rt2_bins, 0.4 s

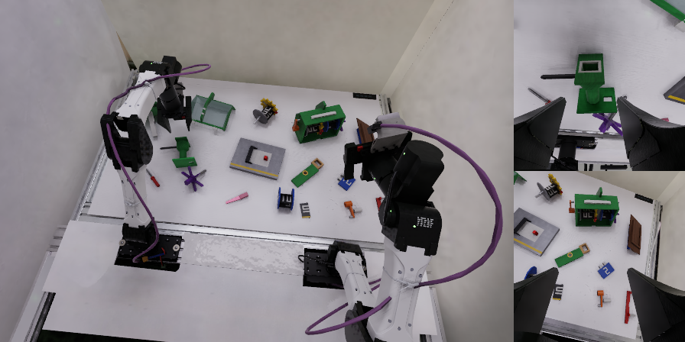R 215 -288 362, 91 18 -37, 25 -95 16, 88. L 413 282 118, 10 1 -100, 21 -98 1, 67. Camera -161 -50 922, 47 3 -88, 10 -99 2

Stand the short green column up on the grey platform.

0 128 128 128 128 128 128 0 128 128 128 128 127 128 62
